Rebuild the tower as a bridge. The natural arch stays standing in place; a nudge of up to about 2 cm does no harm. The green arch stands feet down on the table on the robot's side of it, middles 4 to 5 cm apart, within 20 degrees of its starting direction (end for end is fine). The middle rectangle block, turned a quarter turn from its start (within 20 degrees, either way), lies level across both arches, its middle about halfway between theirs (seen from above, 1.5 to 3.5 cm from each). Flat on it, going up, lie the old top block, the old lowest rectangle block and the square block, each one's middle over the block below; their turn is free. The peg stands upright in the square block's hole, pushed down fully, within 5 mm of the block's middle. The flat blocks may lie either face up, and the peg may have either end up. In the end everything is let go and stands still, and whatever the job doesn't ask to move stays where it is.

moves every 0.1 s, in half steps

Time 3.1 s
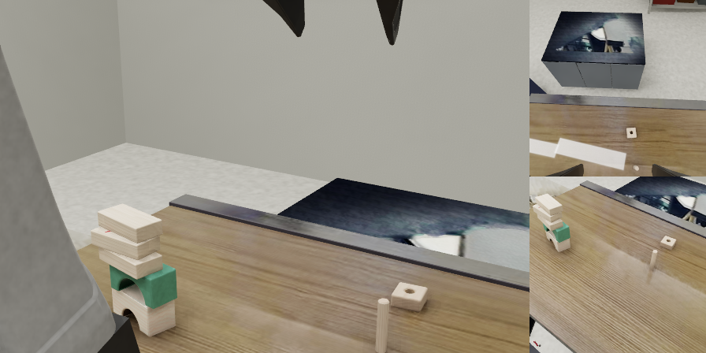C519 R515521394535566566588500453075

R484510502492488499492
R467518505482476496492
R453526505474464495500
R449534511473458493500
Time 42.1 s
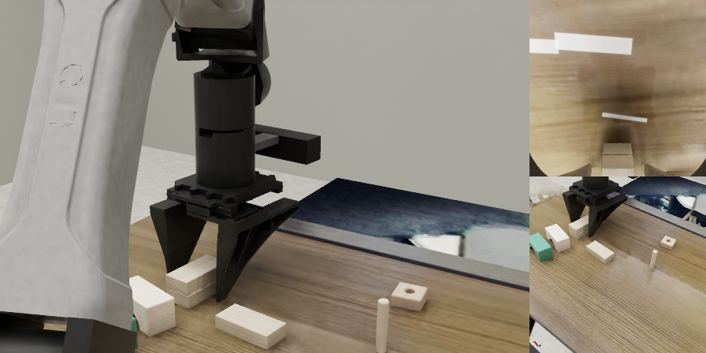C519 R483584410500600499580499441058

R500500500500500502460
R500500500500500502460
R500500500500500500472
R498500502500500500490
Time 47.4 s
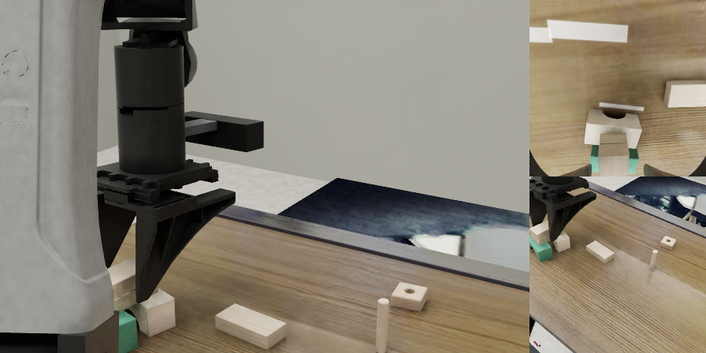C519 R469573392501600494580496440062

R508412525516498500518
R524420518516498500507
R539430516516498500500
R565454513512498499500
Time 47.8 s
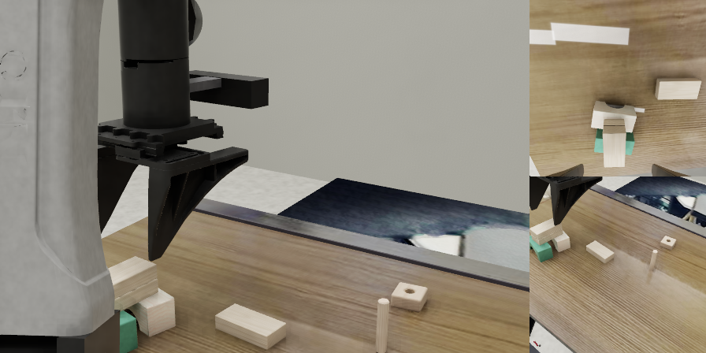C519 R471565394500600496580497440074

R586472509510498499500
R574480507510496499500
R576488508510494499500
R581496512510492497500
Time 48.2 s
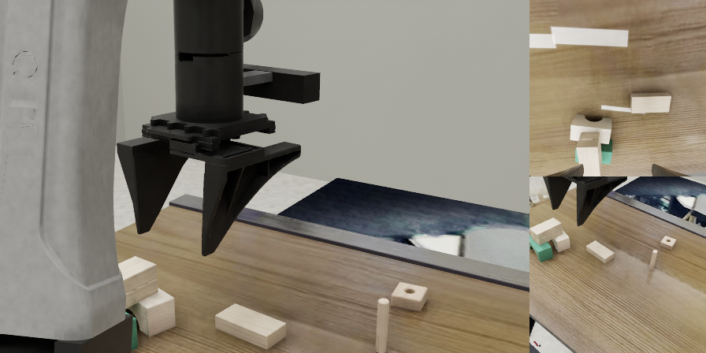C519 R482564393500600497579498438074

R583498514512494497500
R574518505506494499500
R561534494500492500500
R543532490498492500500
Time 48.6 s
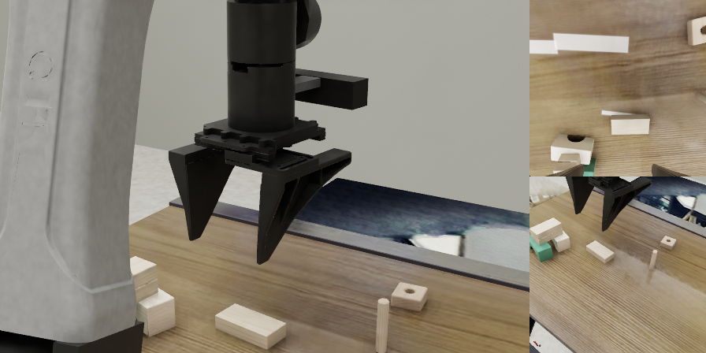C519 R493567395500600500579500439074

R529538487498494500500
R519540486
R517542488
R516536485
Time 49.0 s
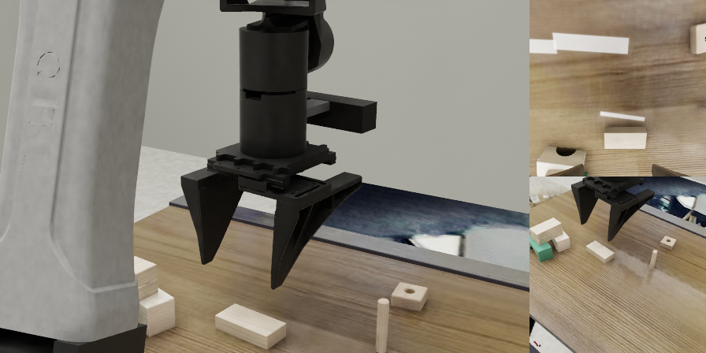C519 R495572394500600500580500440074

R513530487
R511526489
R511524489
R509526489
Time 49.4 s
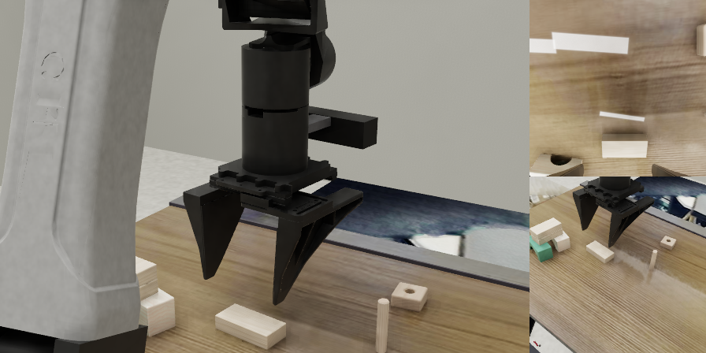C519 R495576394500600500580500440074

R509526489
R509524489
R509516489
R509510489
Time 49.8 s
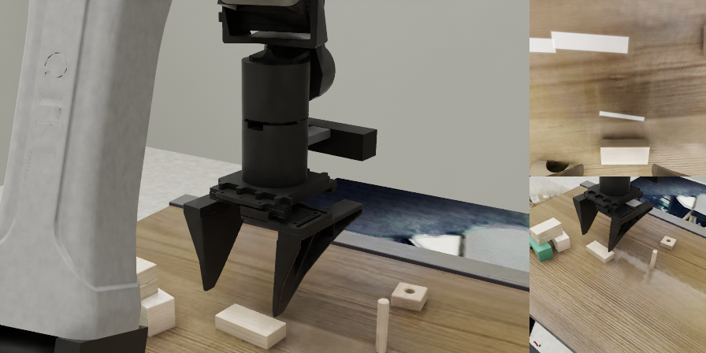C519 R495578394500600500580500440074

R511508489
R511508491
R511508491
R509506491
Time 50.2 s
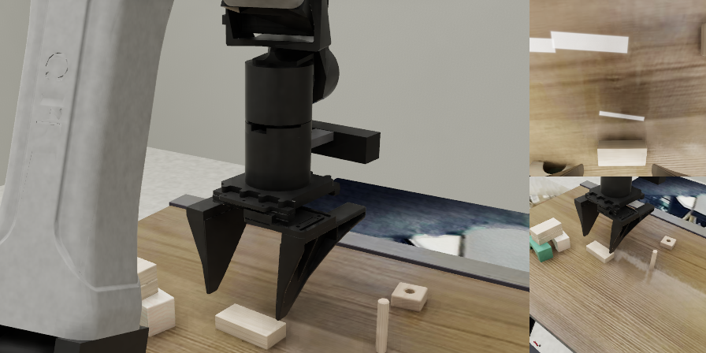C519 R496578393500600499580500440074

R505504494
hold
hold
hold
R502514500
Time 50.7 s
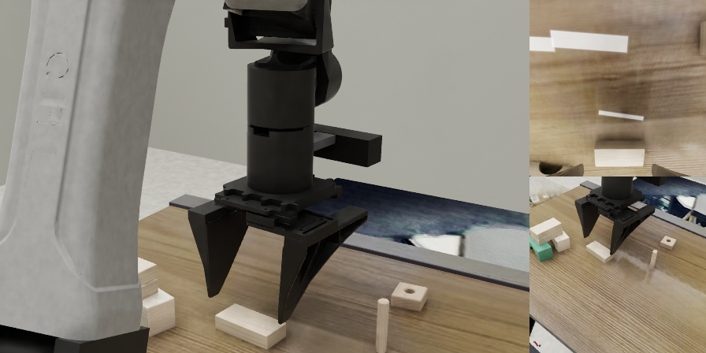C519 R496579393500600500580500441074

R504528498
R503532494
R501526492
R498512496
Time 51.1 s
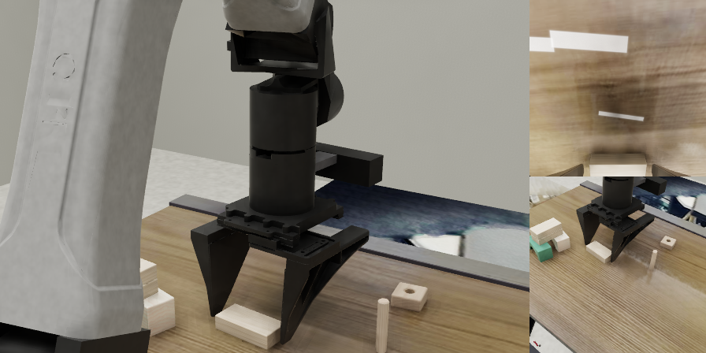C519 R496584393500600499580500441074

hold
hold
hold
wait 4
R500500502502500500472
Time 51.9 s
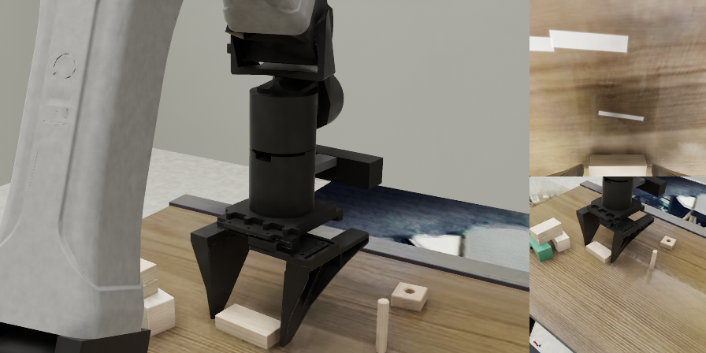C519 R496584393500600499580500441067

R500500502502500500472
R500498500500500500487
R500498500500500500492
R500498500500500500492
R500498500500500500492
R503464508504500498490
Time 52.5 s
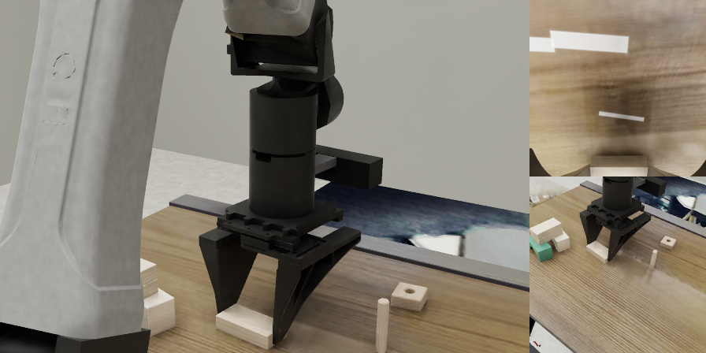C519 R496584392500600499580500441055

R506430517506500497490
R500406522510500497490
R496392536519500494490
R469392533519500494490
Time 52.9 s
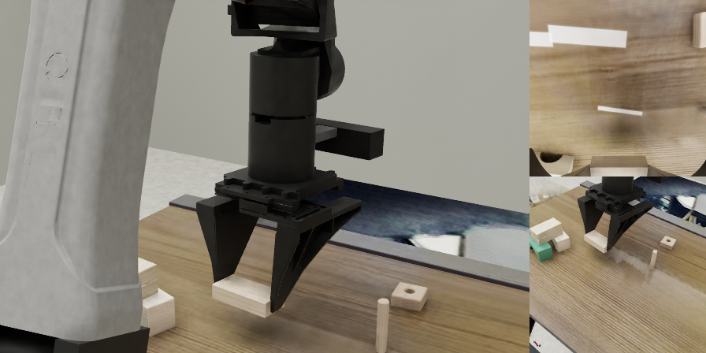C519 R496574391499600497580499441054

R443400528517502496490
R421416528515502495490
R417428528514504497490
R419436526512506497490
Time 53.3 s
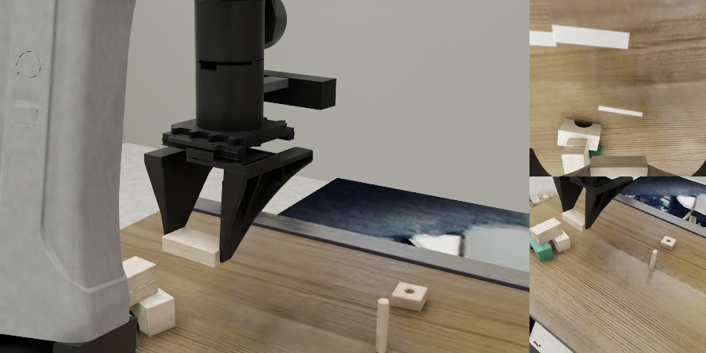C519 R484565393500600497582499442054

R419444524512506497490
R421450524514506497490
R442458520514506499490
R460478516510508499490
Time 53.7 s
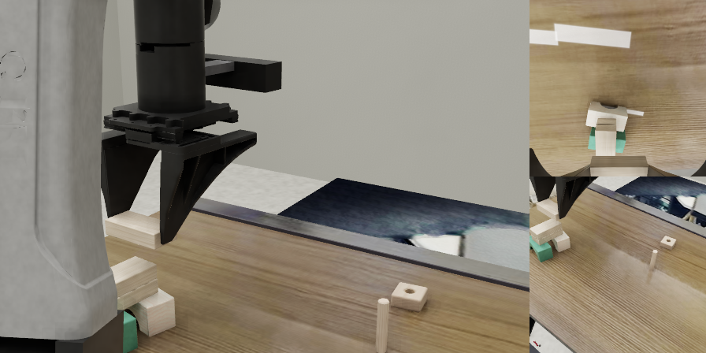C519 R473562394500600498582499442054

R473494511508508499490
R475504506506506499490
R476512502502502500490
R482506498
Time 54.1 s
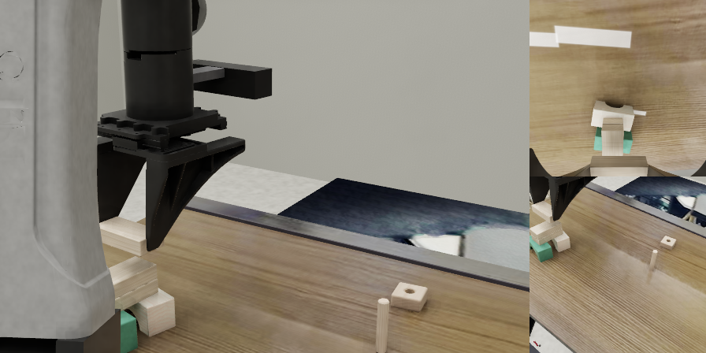C519 R470564394500600498580499441054

R486506503
R490510503
R490514501
R490516501
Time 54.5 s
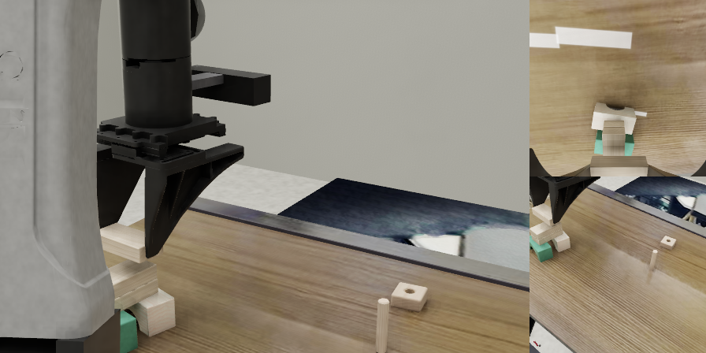C519 R470565394500600499580499440054

R488518501
R488518501
R488512499
R490508499
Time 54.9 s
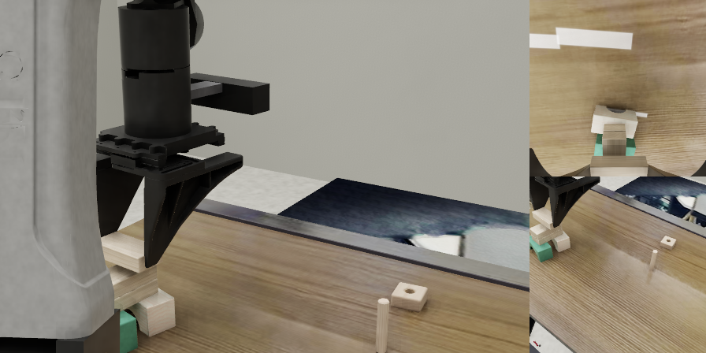C519 R470567394500600499580499440054

R490506501
R490504501
R490504501
R490504501
R492504501
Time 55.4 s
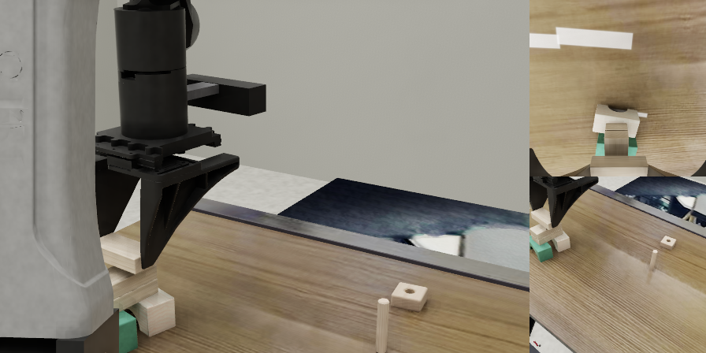C519 R469568394500600499580499441054

R496504502
hold
hold
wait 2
R500504500
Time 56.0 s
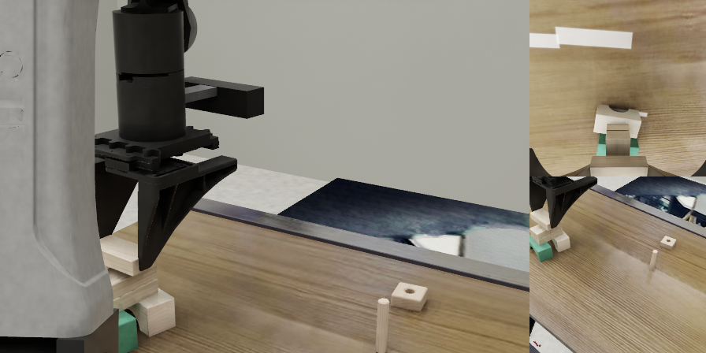C519 R469568394500600499580499440054

R500508498498500500490
R500512496494500499490
R501512494494500499490
R500508496496500500521
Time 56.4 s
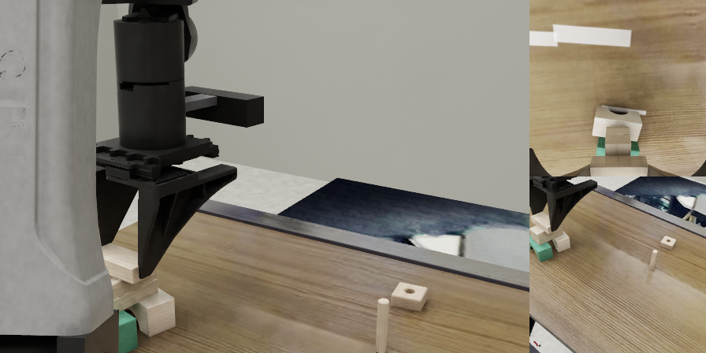C519 R469570394500600497580498440057

R500502498498500500521
R500500498500500500516
hold
hold
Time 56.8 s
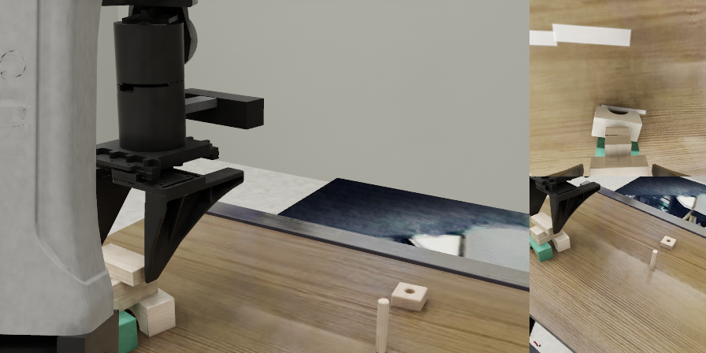C519 R469570394500600497580498440075

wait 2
R499466506504500500500
R501434512508500501500
R506418517510500499500
R513412529516498500500
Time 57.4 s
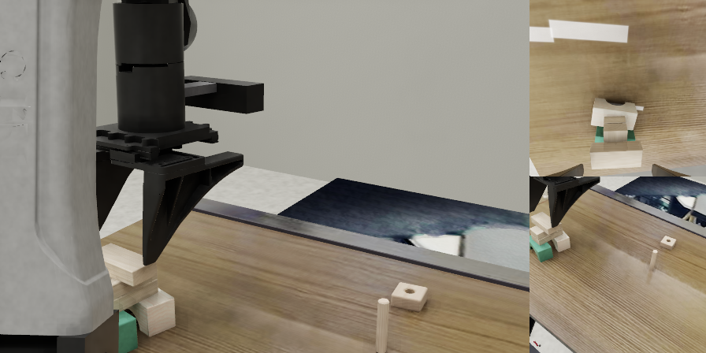C519 R469565393500600494580496440075

R530432525514496499500
R548448525512494499500
R570468527512492499485
R587484533512490499485
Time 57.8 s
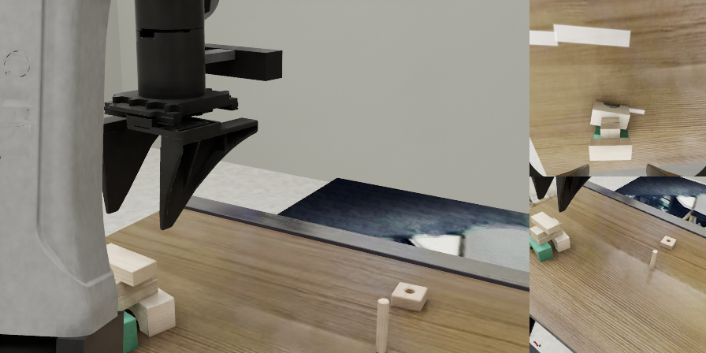C519 R475559396500600497581498441060

R581494530508488499500
R584504526506486499500
R588508527506486499500
R590508527506486497500
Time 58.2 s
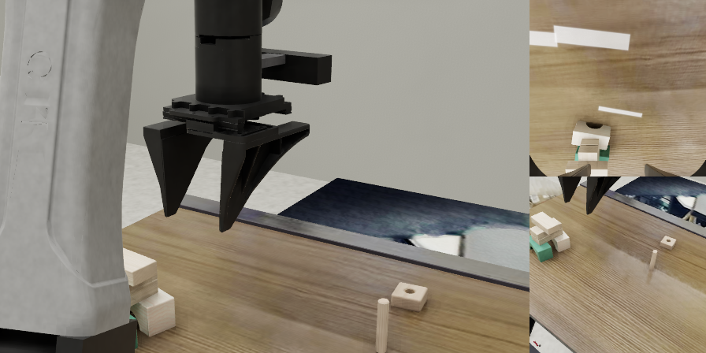C519 R487562398500600498583499444059

R594508527506486497500
R594508527506484497500
R592506525506484497500
R596508522506484497500
